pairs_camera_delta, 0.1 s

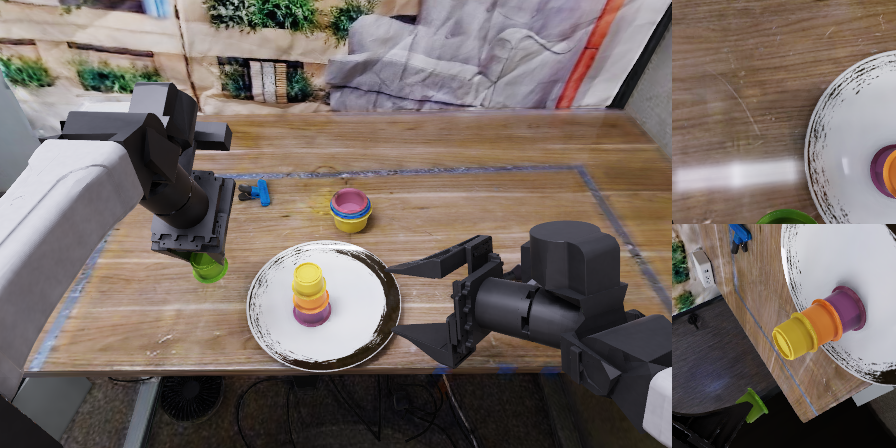R 74 91 501, -69 -8 72, 13 97 23, 74. L -180 47 580, 4 29 96, 100 6 -6, 38. Camera 626, -2 -70 -72

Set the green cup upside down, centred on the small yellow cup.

R: rotation rx=+0.0 ry=+0.1 rz=+0.1 | L: position x=+41 y=-15 z=-4 rotation rx=+0.1 ry=+5.8 rz=+3.9 grip=-8
